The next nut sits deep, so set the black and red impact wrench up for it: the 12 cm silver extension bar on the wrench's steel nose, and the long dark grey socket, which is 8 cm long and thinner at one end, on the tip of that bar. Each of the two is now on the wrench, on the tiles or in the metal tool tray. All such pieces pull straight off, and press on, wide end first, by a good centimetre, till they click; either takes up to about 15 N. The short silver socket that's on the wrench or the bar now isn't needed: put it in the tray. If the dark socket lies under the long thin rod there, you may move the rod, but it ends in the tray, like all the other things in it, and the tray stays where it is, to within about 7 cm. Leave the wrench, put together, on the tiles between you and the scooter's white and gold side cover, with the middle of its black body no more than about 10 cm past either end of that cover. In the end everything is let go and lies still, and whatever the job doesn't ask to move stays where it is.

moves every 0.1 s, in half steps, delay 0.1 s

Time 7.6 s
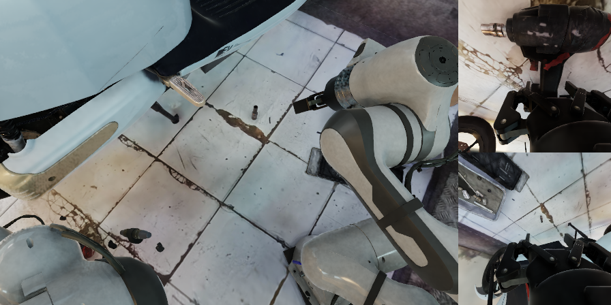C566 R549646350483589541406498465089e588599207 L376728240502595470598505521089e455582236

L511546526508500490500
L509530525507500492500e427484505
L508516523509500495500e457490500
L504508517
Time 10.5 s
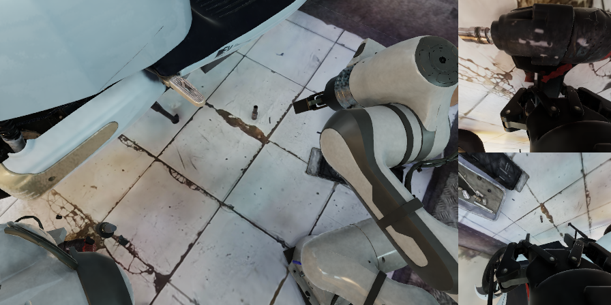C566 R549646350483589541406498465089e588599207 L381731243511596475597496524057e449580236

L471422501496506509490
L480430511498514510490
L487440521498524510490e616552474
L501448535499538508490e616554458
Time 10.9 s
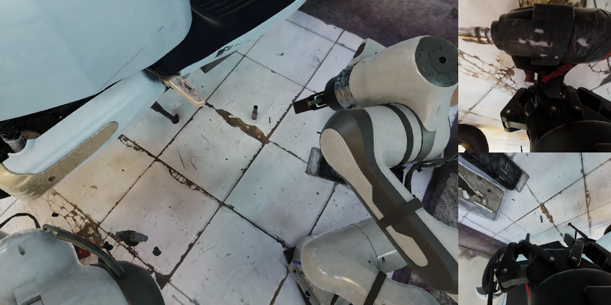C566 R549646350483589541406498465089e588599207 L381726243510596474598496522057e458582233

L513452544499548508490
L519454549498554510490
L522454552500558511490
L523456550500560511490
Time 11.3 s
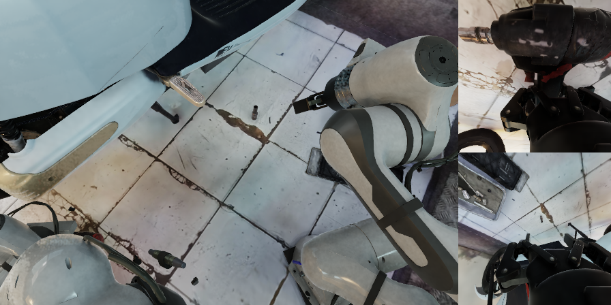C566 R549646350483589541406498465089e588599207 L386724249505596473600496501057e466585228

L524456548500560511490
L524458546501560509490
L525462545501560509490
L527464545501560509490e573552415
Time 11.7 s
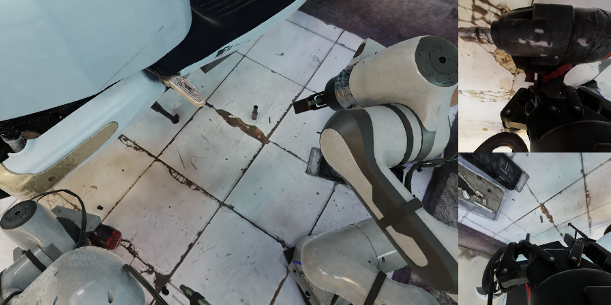C566 R549646350483589541406498465089e588599207 L393723256496596473596496473057e472587218

L529466546503560510490e569554415
L528464548503560510490
L527464550503560510490
L528464552504560510490
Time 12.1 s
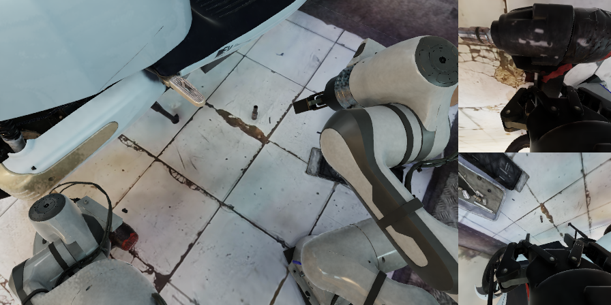C566 R549646350483589541406498465089e588599207 L400723261490596475585495447057e475589210

L530464555504560510490
L531464562507560509490
L531464568509560510490
L529464572509562510490e529536434
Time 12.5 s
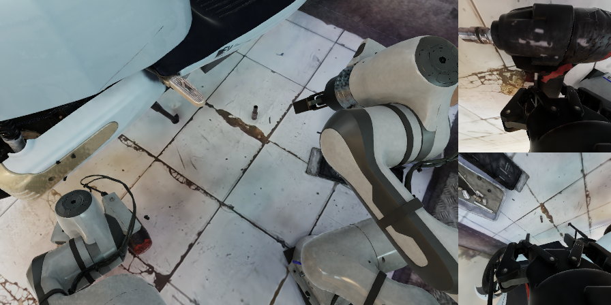C566 R549646350483589541406498465089e588599207 L408722265484596478567494426057e476590202

L531466573510562508490e526536440
R482516497496506499500 L534466570510562508490
R466534493494512500500 L535464568511562509490
R446552489490520498500 L534464561511556509490
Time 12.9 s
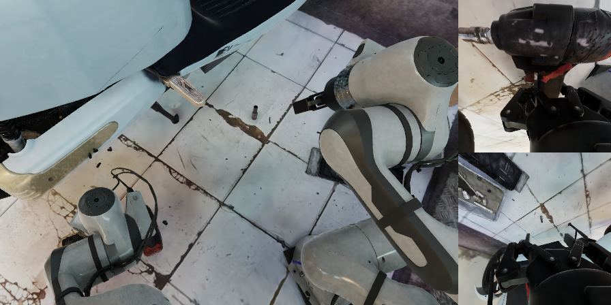C566 R549647350484590541406498466089e587598207 L415723271479596484543494410057e476591197

R432562488489524500500 L534464555511550509490
R425566489489526500500 L532466549511546509490
R422568490487526499500 L530466549512544507490
R422568490487528499500 L530466549512544507490e511530442
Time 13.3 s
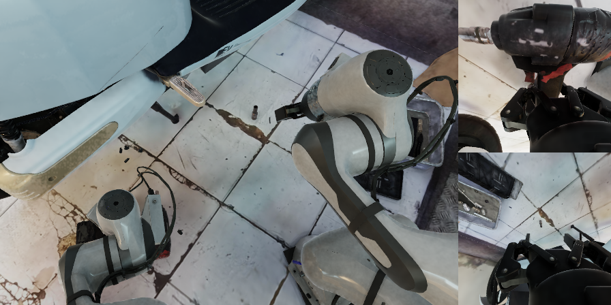C566 R540656347490592538403499477089e584595209 L422722274476596489521495402057e475591192

R419568491487528501500 L530466549513542505490e512530444
R439550495490520503500 L518466546512532507490
R440552493490520503500 L519464549512532507490
R437554490488522502500 L520462551512536507490
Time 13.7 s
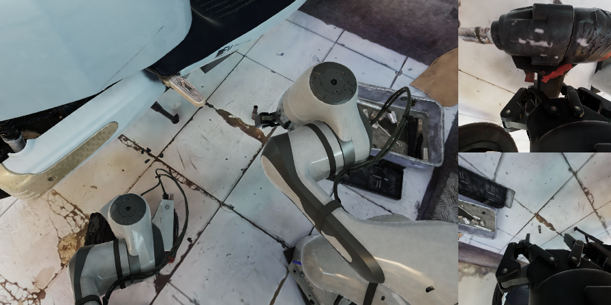C566 R531665346496594533401499489089e579590214 L428723276476597493504494400057e474591188

R427560484488526502500 L528462554515540506490
R440546489490520503500 L523462550515532506490
R438548484490520504500 L528464548513532505490e510530452
R437550479487522506500 L530466549514534503490e510528454
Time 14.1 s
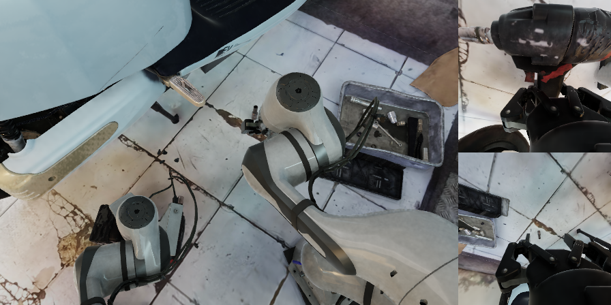C566 R524674343500596529400500500089e575586219 L431722278475597497490495401057e473592186

R429558472487526506500 L535466553514540503490
R442544479490520504500 L525464551515532506490
R442546472490520504500 L527462552515532506490
R443550464489522506500 L531462551514534503490
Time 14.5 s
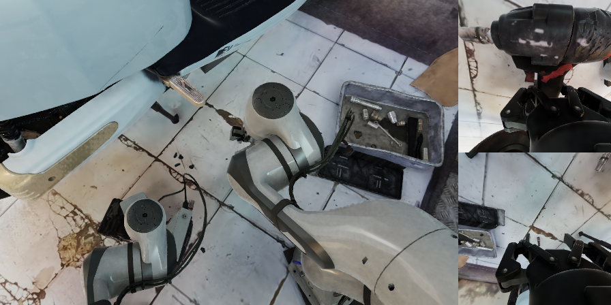C566 R517681339502597524401500510089e571582224 L436723279475597501476495403057e472592184

R438558456487526506500 L537462554514540503490
R450544465490520504500 L529464551514532502490e505522465
R451548461489520506500 L534478550514530502490e507514481
R448550458489524506500 L534488548513532501490
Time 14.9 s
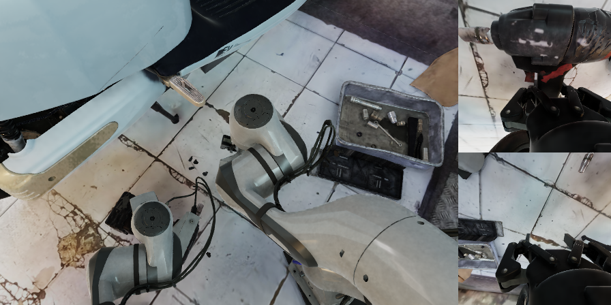C566 R511689333504598519402499521089e568580228 L440722281476597505462495408057e472592182

R458538466491518507500 L526486547512526503490
R468524478494512504500 L518480546513518501490
R478510491496506505500 L509474547513510501490
R483502495499504504500 L503470546513506501490
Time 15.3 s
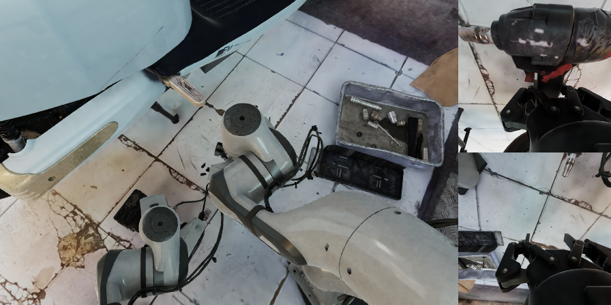C566 R507695329504599515404499527089e567578232 L444725281476597508453495412057e472592183

R484500498499504504500 L501470546513506501490
R486498497 L501470546513506501490
R488498497 L501472539511504500490
R490500498 L500476528508502501490
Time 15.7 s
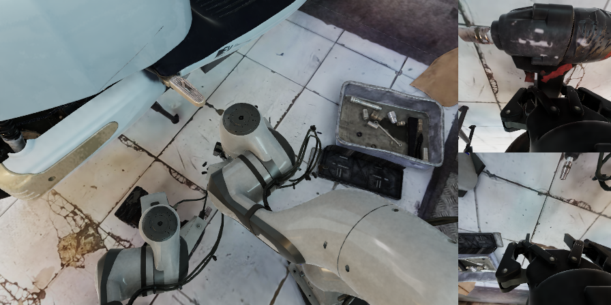C566 R506695329503599515404498529089e566578233 L444723284476597510452498413057e472591184

R494500498 L496482516
L495490507
L496494500
L497498497
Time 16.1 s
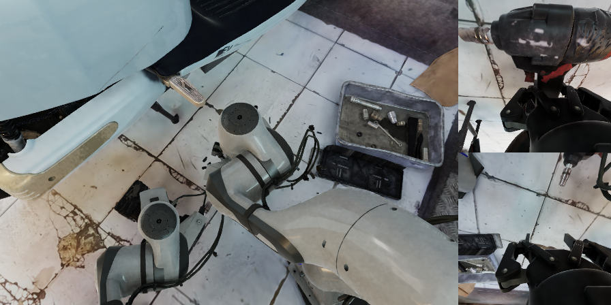C566 R505695329502599514404498529089e566578233 L444721287476596514451501413057e472592183

L499502493
L501502492
L501504492
L501502492
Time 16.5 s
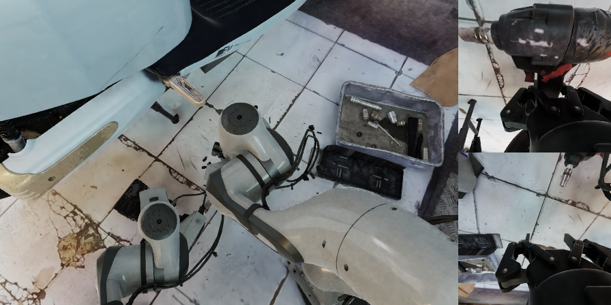C566 R505695328502599514404498529089e566578233 L444721288476596514451501413057e473593183

L500502494
L498502495
hold
hold
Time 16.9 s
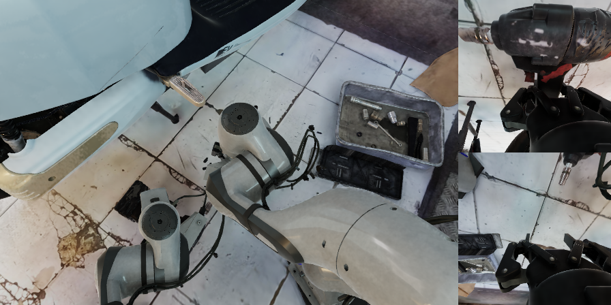C566 R505695328502599514404498529089e566578233 L444721287476596513451500413057e473593182

hold
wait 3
L515510517500502500490
L528522533500506500490
R495516491495506502500 L540538546502508501490
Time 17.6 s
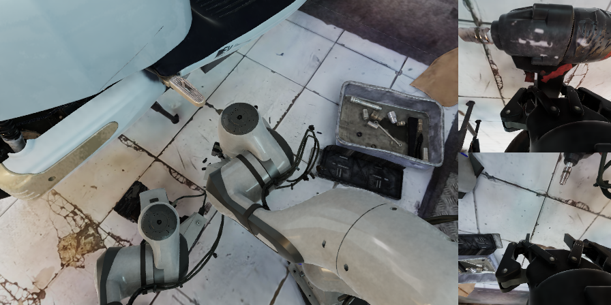C566 R505695328502599514404498529089e566578233 L444721287476596513451499413057e473593183

R486532481489512506500 L548552558503508499490
R475556471479520509500 L543560548500506494490
R467574463474526511500 L538562535499502491490
R470570468475522509500 L530550521501502487490e506488587
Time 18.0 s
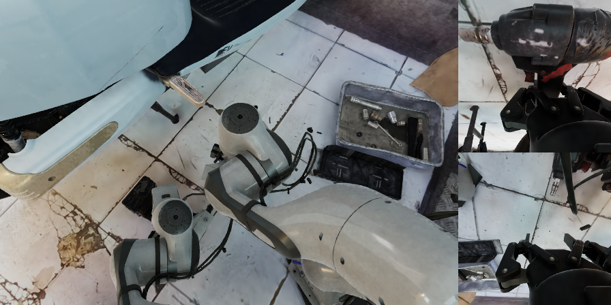C566 R503698326500600509407497536089e565577236 L447728292472595514448497415057e479594192

R471570469475522507500 L528536516501502487490e501488563
R470562473477520508500 L527524513503504488490
R468552477480518507500 L527516513504504491490
R470544479483516506500 L528512516506504491490
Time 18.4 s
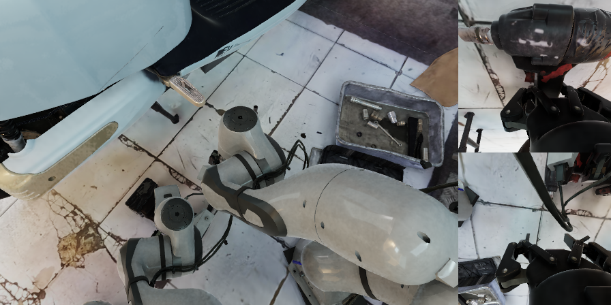C566 R500708321496600498411498546089e562574247 L447733292473595513448496414057e482595200

R474534485487512506500 L526508515506504491490
R477528488490510504500 L526506515504504491490
R480524490490510504500 L524506516504502491490
R482520491490508504500 L524506516504502491490
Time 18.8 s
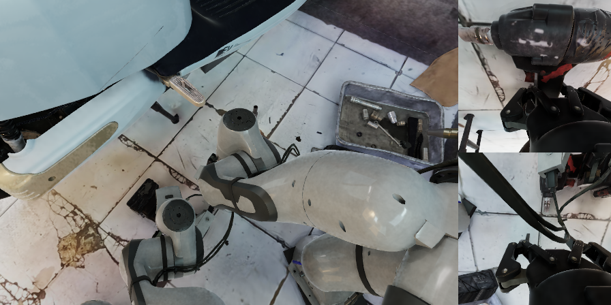C566 R497713318493599491414499551089e559573254 L447735292472595513448496415057e482596201

R484520491492508503500 L524508516504502491490
R483518493492508503500 L524508514506502491490
R483518493492508503500 L524510514506502491490e495492522
R487514495494506504500 L526510510504504491490e494492519
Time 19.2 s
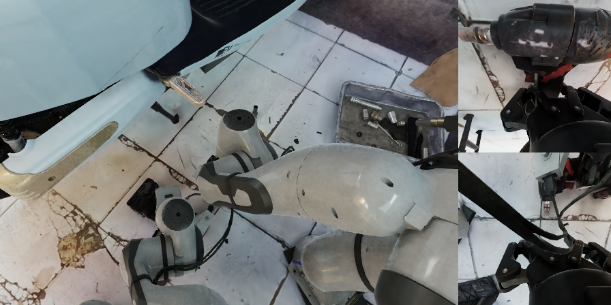C566 R496715317492599488416500554089e558572258 L447735293473595513448497414057e483596202

R488510497497504503500 L526508510503504493490
R492506499 L527508509503504493490
R493504501 L525508508501504492490
R495502502 L525508508501504492490
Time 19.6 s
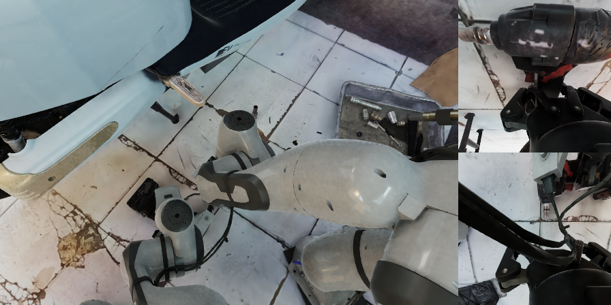C566 R495717316491599486417500555089e557572260 L447735293473595514448498415057e483597202

R495502502 L525508508501504492490
R495502502 L526508506500502494490
L525506502499500493490
L523506496499500493490
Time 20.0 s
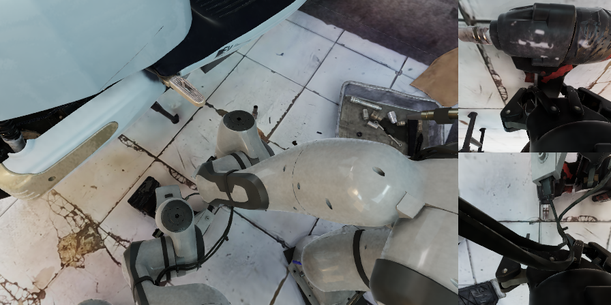C566 R494717316490599486417499556089e557572260 L448735295474595516447499415057e484597203

L522506494499500493490
L520506493499500493490
L519506490496500494490
L517506490496500494490
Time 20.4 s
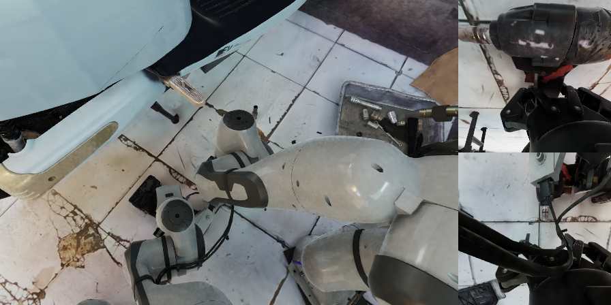C566 R494717316490599486417500556089e557572261 L448736295474595517447501415057e483596204

L517506490496500494490
L515506489
L515506489
L513506488
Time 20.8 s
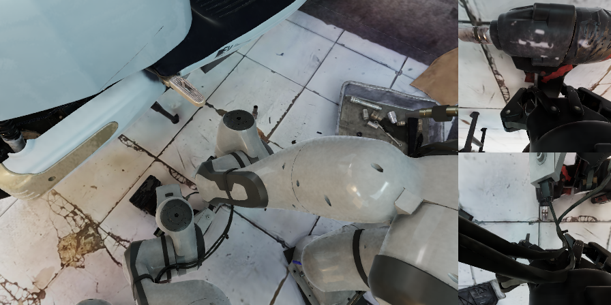C566 R494717316490599486417500556089e557572261 L449736296476596516447501415057e483596204

L512506487
L511506489
L509506489
L509506489
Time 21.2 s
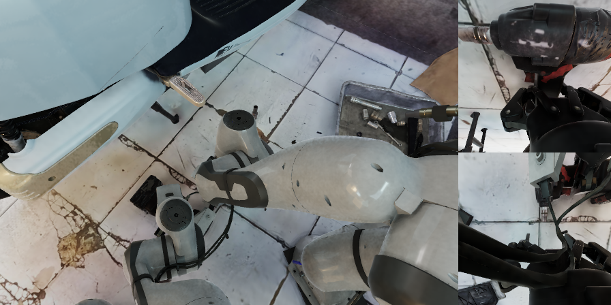C566 R494717316490599486417500556089e557572261 L449736296476596516447501415057e482595205

L509506489
L509506489
L509506489
L509506489
L509506489
L509506489
L509506489
L504502495498500499532
L502498501500500500532
L502498501500500500532
L491500496499498502523
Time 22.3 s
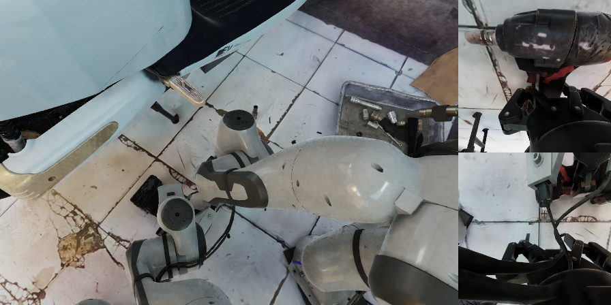C566 R494717316490599486417499556089e557572261 L451735297478596517446503416070e482595205

L482500491494498498514
L477502487490498492505
L472500484483498483500
L472500484476498473500
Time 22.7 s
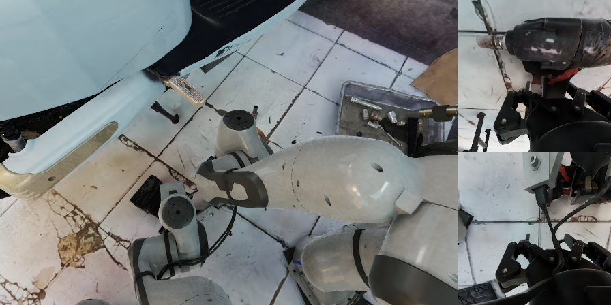C566 R494717316490599486417499556089e557572261 L454735298481597517446504416089e480593207

L476498480470498467500
L482500475466500461500e423448573
L487500473465502458500e425456569
L489500470465502458500
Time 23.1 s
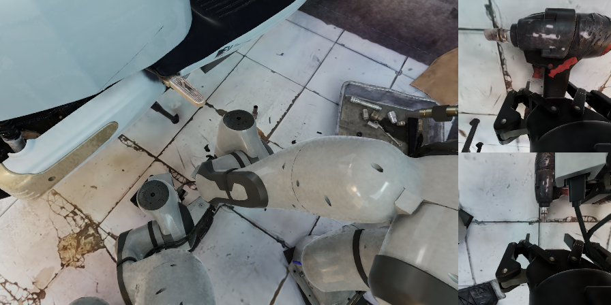C566 R494717316490599486417499556089e557572261 L452734299496600507447504415089e472587217

R494510487504500495460 L491500468464502460500
R486520475509502493460 L492500467464504460500
R480530464513500488460 L491500468469504466500
R480536459513500488470 L489502468473504472500
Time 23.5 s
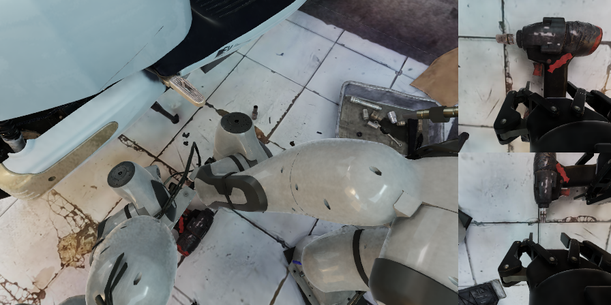C566 R493718315491599489418499557070e556573261 L453733299518598494448505415089e462583227

R483538463513500490480 L492504467474506479500
R486534471510500491490 L493506465477506487500
R488530476507500492500 L493508465480506492500
R490526481505500493500 L493508465483506495500
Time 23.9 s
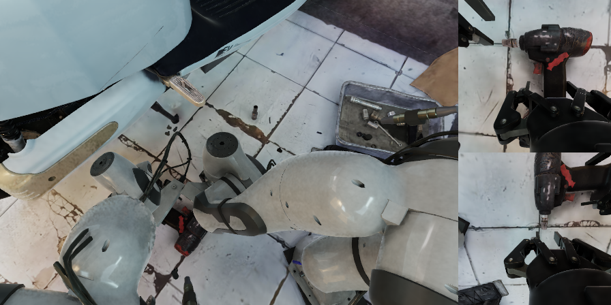C566 R490721310496600496418499557045e554573261 L453732299531594487448506415089e457582233

R491524484 L493510465483506495500
R493524486504500495500 L491510464483506495500
R493524486 L490510466483504495500
R493524486504500495500 L490510466484504498500
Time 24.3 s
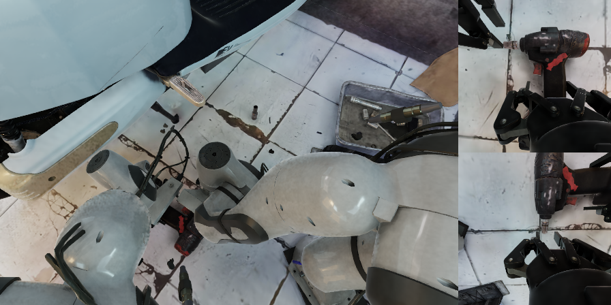C566 R489723308498600499418499557045e553573262 L453732299535592485448506415089e456582235

R496520490 L490510466485504500500
R497516492 L490512466486504503500
R500512496 L490512466486506503500
R499510497 L487514467488504504500
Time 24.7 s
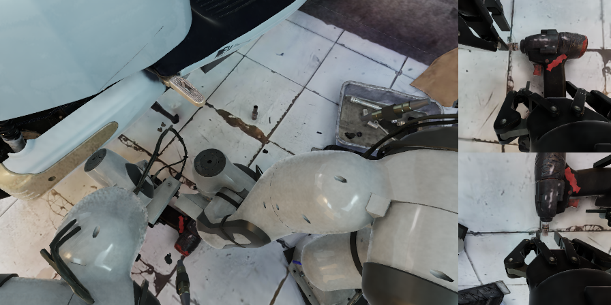C566 R488724306500600501418499557045e552573264 L453731298538591483448506415089e456583236

R499510497 L484514474489502506500
R499510497 L483512483493500506500
R499510497 L489508489496500505500
R498508499 L495502496
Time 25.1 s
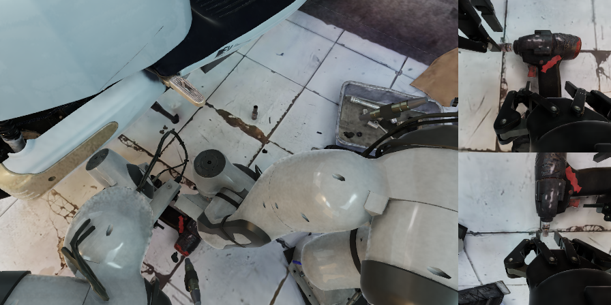C566 R488725306500600501418500557045e552573264 L452733295536591478446501416089e459584237

R498504499
L504498501
L506496502
R497496501 L506496502
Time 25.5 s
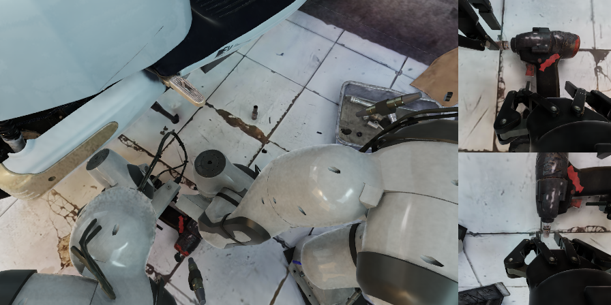C566 R488726306500600500418500557045e551573266 L451733294535591477446500416089e460585237

R497496501 L504496500
L504498500
L504498500
L504498500
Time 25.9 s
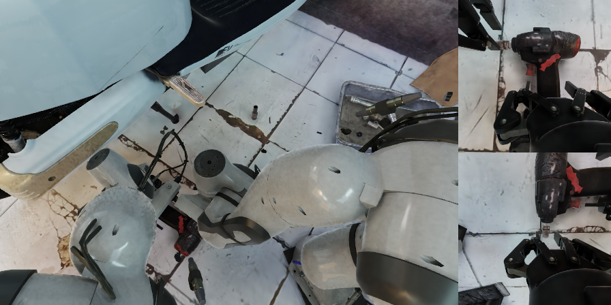C566 R488726306500600500418500557045e551573266 L451733295535591477446500416089e460585237

L504498500
L504498500
R501514498 L508498497
R497530497 L509498495
R497542497 L509498493
R495552491 L507500494
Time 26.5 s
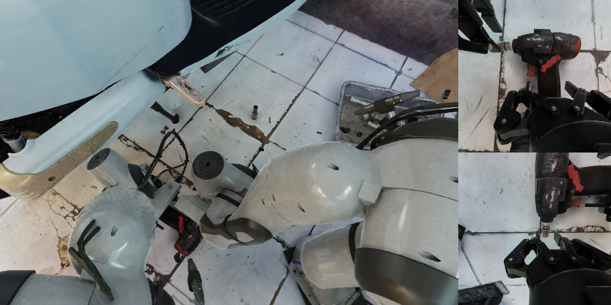C566 R488727307501600503417500556045e550574268 L452733295535591477446500416089e459584237

R494548489494500504500 L503500493
R493540491492502503500 L499500493
R491526494492502503500 L498502495
R491514496494502504500 L496502494
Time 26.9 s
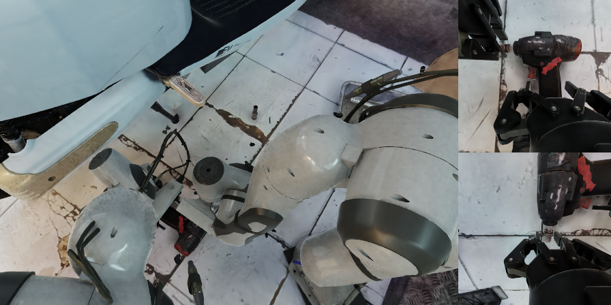C566 R488732306501600502417500556045e549575278 L453733294536591477446500416089e459584236

R492508499 L496502494
R494506500 L495502496
R496504499 L497500497
R498504499
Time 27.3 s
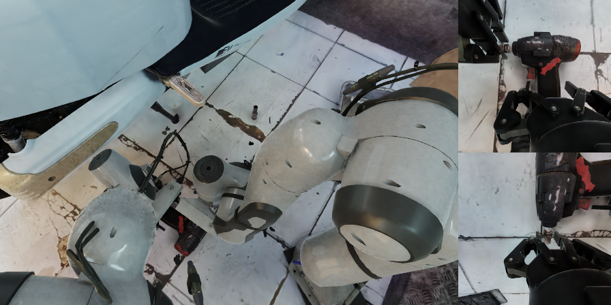C566 R487733306500600501417500556045e548576281 L453733294536590476446499416089e459584236

R499504497499500502460 L497500503502498501460
R500504500500500500460 L497500503502498501460
R501502498500500500460 L497500503502498501460
R501500498500500500469 L499500502502498501460
